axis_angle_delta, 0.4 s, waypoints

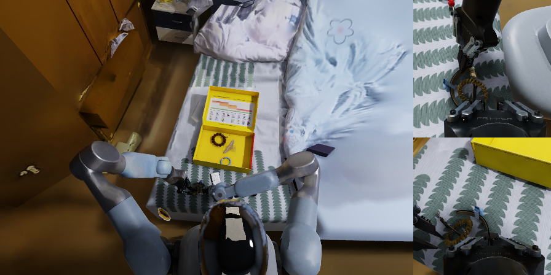R 361 78 31, 34 28 -90, 31 -93 -18, 3. L 324 152 59, -15 -42 -90, -97 25 4, 17. Camera -14 37 1267, 50 3 -87, 2 -100 -2

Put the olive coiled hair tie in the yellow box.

right rotation: -0.67 -0.26 -0.69 0.3; gripper: 0.0
left position: 0.0 -0.6 -1.2; rotation: 0.45 0.25 -0.86 0.3; gripper: 2.1
